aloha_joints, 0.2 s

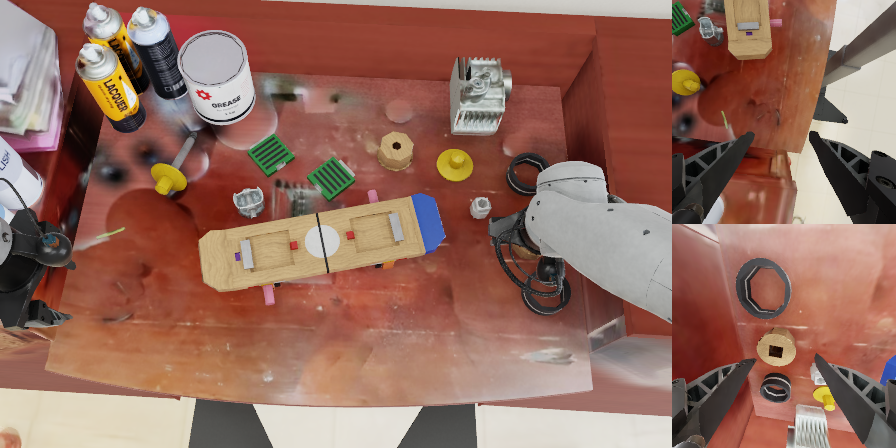R joints -136 50 110 -102 -30 -32 31, 462 -296 76, 26 -11 -96, -3 99 -13, 81. L joints 100 60 -67 -109 -68 -7 -55, 311 358 181, 0 -17 -98, -99 -17 3, 75. Camera 103 -12 972, 38 2 -93, 6 -100 0
[1.751, 1.048, -1.175, -1.905, -1.191, -0.122, -0.954, 0.91, -2.373, 0.869, 1.919, -1.788, -0.530, -0.552, 0.540, 0.98]

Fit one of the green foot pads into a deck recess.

[1.751, 1.048, -1.175, -1.905, -1.191, -0.122, -0.954, 0.92, -2.359, 0.792, 1.881, -1.729, -0.463, -0.549, 0.481, 0.97]
